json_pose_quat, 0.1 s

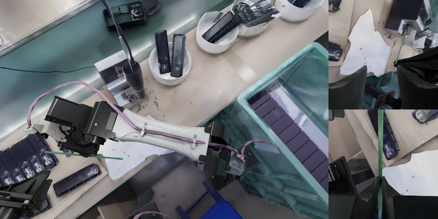R 288 206 197, -2 72 -69, 82 -39 -43, 4. L 274 321 222, 71 -43 -55, 31 -51 80, 46. Camera 153 0 759, 23 -13 -96, -50 -87 0
{"right": {"position": [0.288, 0.206, 0.197], "rotation": [0.352, -0.814, -0.428, -0.172], "gripper": 0.004}, "left": {"position": [0.274, 0.321, 0.222], "rotation": [0.374, 0.821, 0.320, 0.288], "gripper": 0.046}}

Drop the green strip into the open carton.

{"right": {"position": [0.281, 0.222, 0.189], "rotation": [0.369, -0.803, -0.442, -0.155], "gripper": 0.000}, "left": {"position": [0.279, 0.319, 0.231], "rotation": [0.390, 0.818, 0.298, 0.301], "gripper": 0.044}}
